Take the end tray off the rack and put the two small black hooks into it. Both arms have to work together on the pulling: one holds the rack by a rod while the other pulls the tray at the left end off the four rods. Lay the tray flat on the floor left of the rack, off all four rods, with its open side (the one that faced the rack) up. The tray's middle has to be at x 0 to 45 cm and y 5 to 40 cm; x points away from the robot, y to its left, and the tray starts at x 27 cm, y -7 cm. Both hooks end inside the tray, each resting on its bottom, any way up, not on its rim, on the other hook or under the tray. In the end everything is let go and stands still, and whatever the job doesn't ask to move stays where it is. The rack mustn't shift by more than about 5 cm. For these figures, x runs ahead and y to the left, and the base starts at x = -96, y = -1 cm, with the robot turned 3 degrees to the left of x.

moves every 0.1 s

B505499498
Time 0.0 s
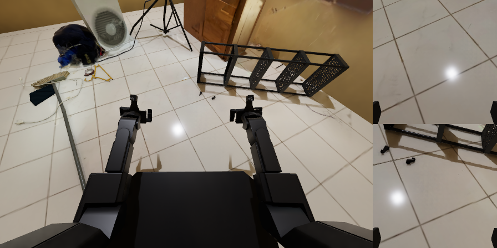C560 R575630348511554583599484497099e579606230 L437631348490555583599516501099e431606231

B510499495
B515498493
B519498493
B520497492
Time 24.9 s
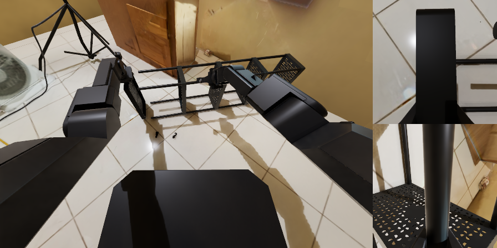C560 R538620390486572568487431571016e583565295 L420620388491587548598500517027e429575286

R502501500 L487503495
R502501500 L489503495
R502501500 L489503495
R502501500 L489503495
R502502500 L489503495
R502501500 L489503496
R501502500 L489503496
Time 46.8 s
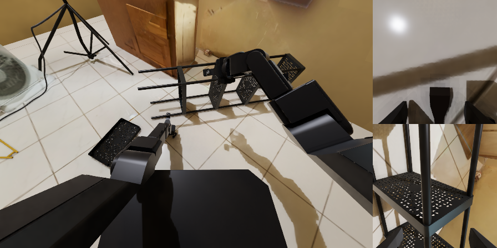C560 R542597374487572568487431571058e598569286 L474690343503592538600501490051e454598266

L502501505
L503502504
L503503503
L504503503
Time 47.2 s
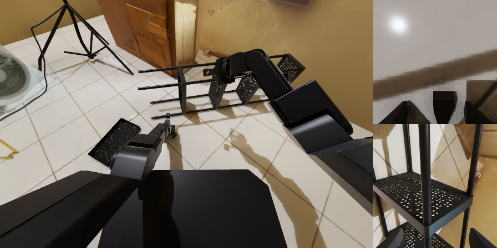C560 R542597374487572568487431571058e598569286 L473691344503592539600501490051e454596269

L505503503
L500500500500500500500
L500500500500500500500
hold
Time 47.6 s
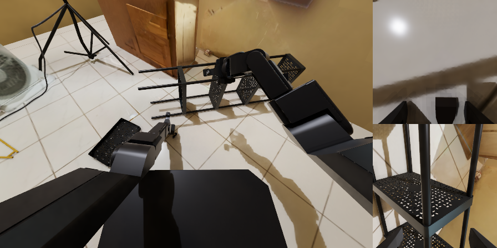C560 R542597374487572568487431571058e598569286 L473691345503592540599501490051e454595270

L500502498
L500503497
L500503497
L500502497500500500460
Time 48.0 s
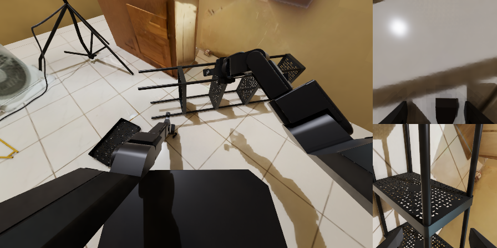C560 R542597374487572568487431571058e598569286 L473691345503592540599501490051e454595270

L500501497500500500460
L500501497500500500462
L500503497500500500483
L499490497500500500485
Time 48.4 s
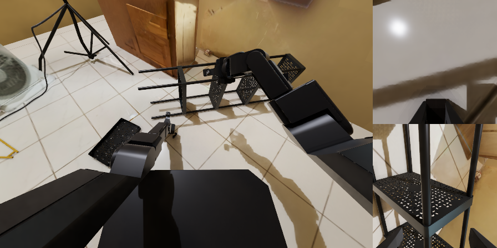C560 R542597374487572568487431571058e598569286 L473690345503592538599501490015e454596268

L499478497500500500485
L493466499504500500485
L486461500503500501490
L471463499503501503490
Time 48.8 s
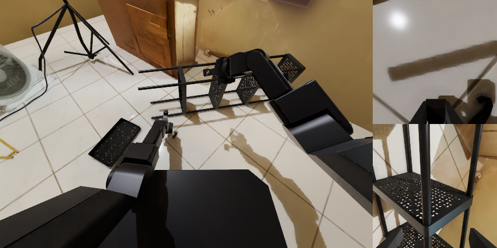C560 R542597374487572568487431571058e598569286 L470680341503593536600501490015e450603255

L462471493502502504490
L447486481500502505490
L440497473498503505490
L436501470496502506490
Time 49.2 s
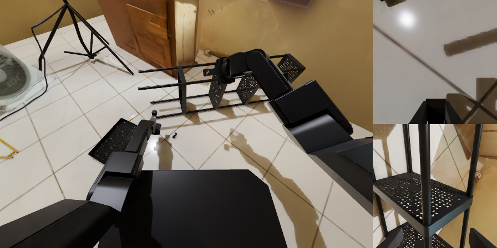C560 R542597374487572568487431571058e598569286 L450675334498594533599508485015e438604245

L435500472497501506490
L439498474497502505490
L439499472496502505490e459490478
L437500471496502506490
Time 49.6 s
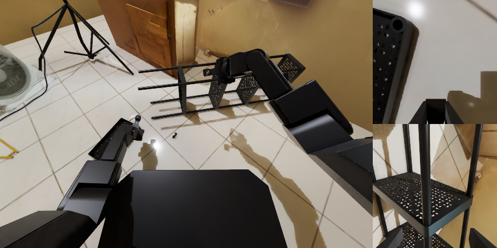C560 R542597374487572568487431571058e598569286 L429674326493595529598512484015e424602238

L435500470496503507490
L440502469495503506490
L440502469495503506490
L439503470496502505490
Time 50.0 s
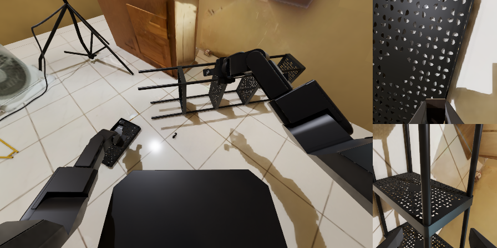C560 R542597374487572568487431571059e598569286 L402672315485596525595521476015e409595232

L438506468495501505490
L449515468494500505490
L459521473494500504490
L477528480495500502490
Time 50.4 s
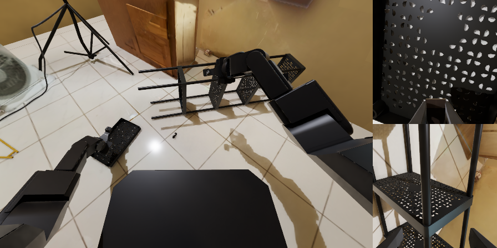C560 R542597374487572568487431571059e598569286 L383677305480596521593525474015e401590230

L486529489497500501490
L495522501
L501518503
L506514501
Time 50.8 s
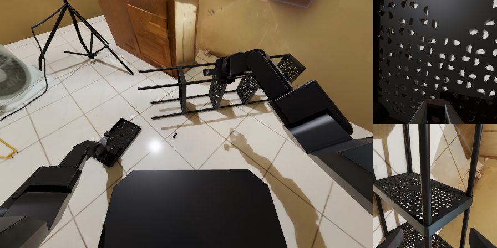C560 R542597374487572568487431571059e598569286 L378684304478596520593526474015e401589235

L510513500
L512508503
L511504506
L511503507
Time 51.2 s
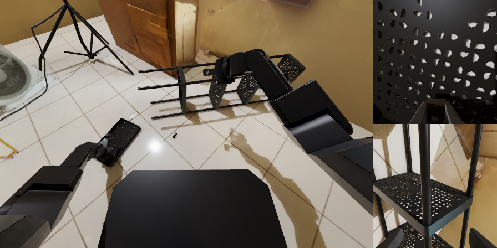C560 R542597374487572568487431571059e598569286 L378686302479596519593526474015e402589236

L511503508
L510503507
L511503507
L511503506
L511503506
L511503506
L511503506
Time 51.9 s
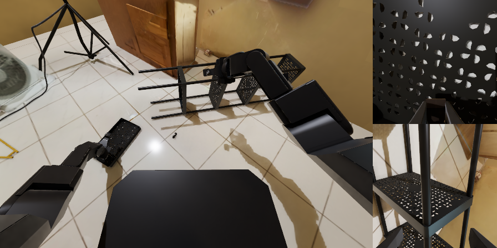C560 R542597374487572568487431571059e598569286 L378686303479596519593526474015e402589237

L511503506
L509502505
L504501503
hold
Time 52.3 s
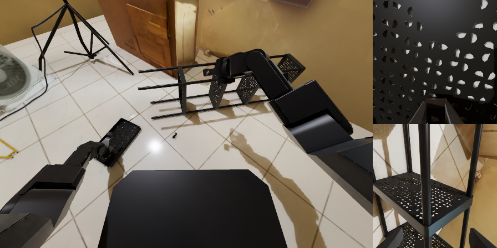C560 R542597374487572568487431571059e598569286 L381687304480596519593525473015e403589237

hold
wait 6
L500501500500500500525
L500501500500500500525
L500501500500499500522
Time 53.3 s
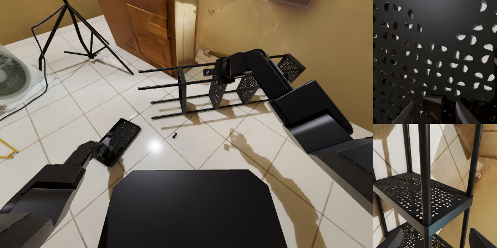C560 R542597374487572568487431571059e598569286 L381687304480596520593525473035e403589237

hold
hold
hold
hold
L500488500
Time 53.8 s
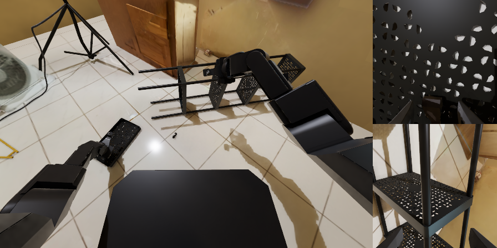C560 R542597374487572568487431571059e598569286 L381686304479596518593525474039e403590237

L500476500
L507468504502502499513
L508467499501503500513
L520475503502503500507
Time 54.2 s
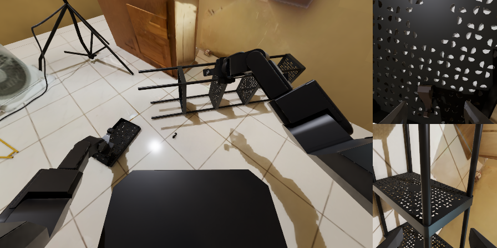C560 R542597374487572568487431571059e598569286 L387677306481597517594523473051e403591231

L534482509503504498500
L552494512502504496500
L567504512501505494500
L572509511501505493500
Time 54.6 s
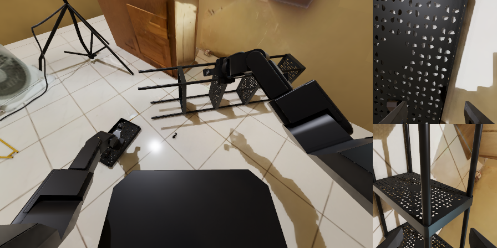C560 R542597374487572568487431571059e598569286 L406674311488597520594518470051e409595231

L568506514501505495500
L565503518502505495500
L567500523503505495500
L566500523502505495500
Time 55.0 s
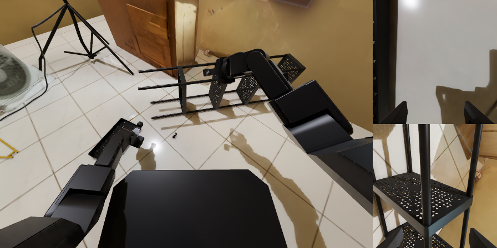C560 R542597374487572568487431571059e598569286 L431677317495598521593512465051e421601235

L567502520502505494500
L565504518501504495500
L564506515500504495500
L564508514500504495500
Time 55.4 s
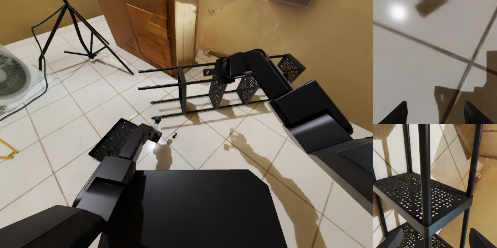C560 R542597374487572568487431571059e598569286 L457677325503597524592506460051e434604243

L563507515500504495500
L555507512499504496500
L547507510499503497500
L531507505499502498500
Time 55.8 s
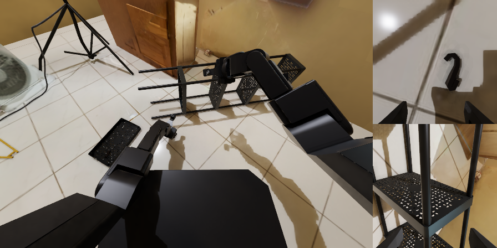C560 R542597374487572568487431571059e598569286 L479678331510597524590501456051e445604252

L521507501
L507505499
L502503499
L499502499
